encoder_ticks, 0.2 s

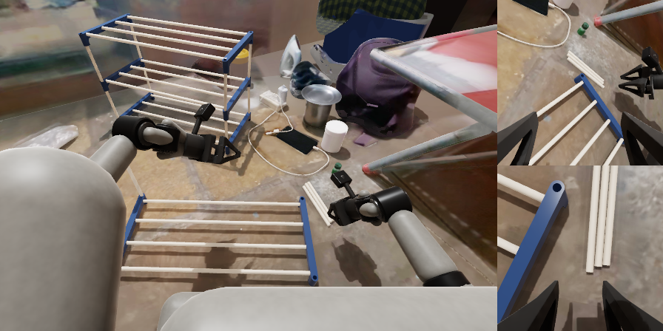R joints 13 29 -5 -117 2 61 -24, 486 -213 105, 44 22 -87, 40 -92 -3, 37. L joints -13 42 -12 -110 54 55 -29, 548 110 293, 34 -76 -55, -59 -63 50, 71. Torso joints 11. Base. Camera 65 60 747, 69 -1 -72, 0 -100 1
2191,2378,1993,718,2069,2746,1770,37,1896,2524,1909,801,2657,2672,1719,71,11,0,0,2048

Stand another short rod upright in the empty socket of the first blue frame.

2159,2345,1982,766,2051,2794,1799,38,1869,2464,1864,839,2624,2652,1669,72,11,0,0,2048
